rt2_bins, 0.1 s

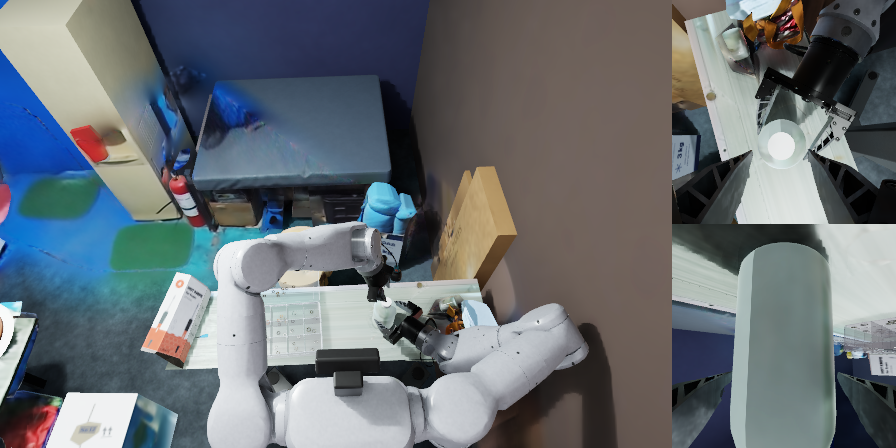R 360 -130 85, 67 66 -34, -71 71 0, 82. L 366 -118 211, -9 -33 -94, -96 29 -1, 44. Camera -133 9 1284, 57 1 -82, -2 -100 -2

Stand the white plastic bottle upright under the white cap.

0 127 127 129 128 128 127 0 128 128 128 128 128 128 118
